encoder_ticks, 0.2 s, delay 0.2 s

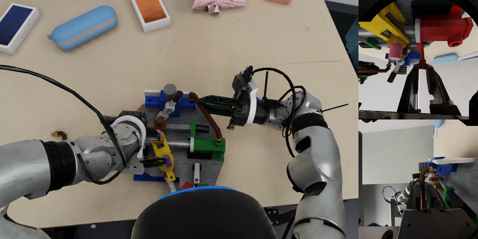R joints -68 -40 43 68 101 81 59, 347 -63 162, 25 97 6, -5 7 -100, 10. L joints -130 58 -128 -30 34 7 -40, 335 73 156, 70 -13 -70, 18 98 0, 13. Camera 37 23 696, 46 -5 -89, -11 -99 0
1275,1593,2540,2824,3195,2965,2719,10,574,2703,597,1710,2439,2130,1591,13

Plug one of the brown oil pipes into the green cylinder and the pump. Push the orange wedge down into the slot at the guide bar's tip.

1275,1593,2540,2824,3195,2965,2719,0,582,2701,593,1713,2441,2138,1597,0
